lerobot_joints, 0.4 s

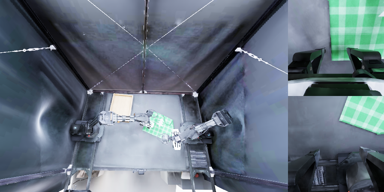R joints 23 -24 37 0 76 24, -92 -263 169, 0 0 -100, 100 -1 0, 62. L joints 7 35 -12 0 65 -61, 57 -30 37, 0 -3 -100, -39 -92 3, 47. Camera -213 11 1245, 44 -2 -90, 2 -100 3
{"right_j1.pos": 22.9, "right_j2.pos": -24.0, "right_j3.pos": 37.0, "right_j4.pos": 0.2, "right_j5.pos": 75.9, "right_j6.pos": 23.8, "right_grip.pos": 93, "left_j1.pos": 7.4, "left_j2.pos": 34.8, "left_j3.pos": -12.0, "left_j4.pos": 0.2, "left_j5.pos": 64.5, "left_j6.pos": -60.9, "left_grip.pos": 70}

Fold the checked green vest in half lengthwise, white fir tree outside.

{"right_j1.pos": 22.9, "right_j2.pos": -24.0, "right_j3.pos": 37.0, "right_j4.pos": 0.2, "right_j5.pos": 75.9, "right_j6.pos": 23.8, "right_grip.pos": 93, "left_j1.pos": 7.2, "left_j2.pos": 36.7, "left_j3.pos": -10.7, "left_j4.pos": 0.0, "left_j5.pos": 63.1, "left_j6.pos": -60.6, "left_grip.pos": 69}
